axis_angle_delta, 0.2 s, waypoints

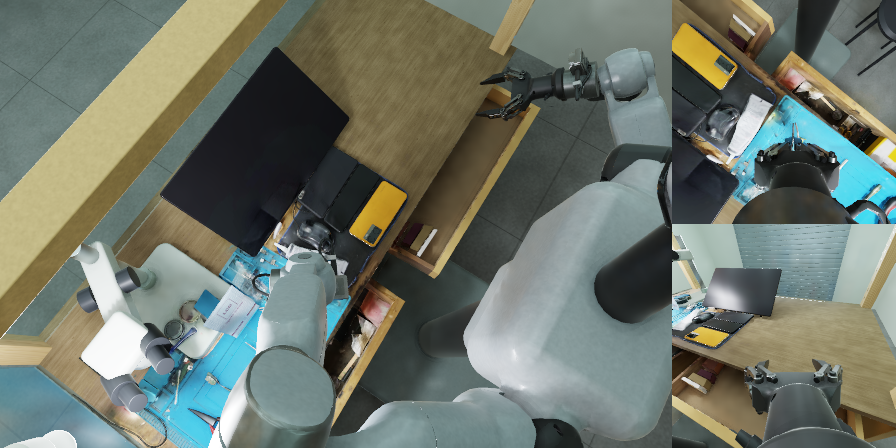R 292 -453 85, 75 31 -58, 37 -93 -1, 89. L 359 192 45, 0 -1 -100, -64 77 -1, 6. Camera 248 258 1059, 16 -24 -96, -83 -55 0

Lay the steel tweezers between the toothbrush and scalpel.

left position: -2.4 3.0 -0.1; rotation: 0.07 -0.07 -1.00 5.9; gripper: 0.0
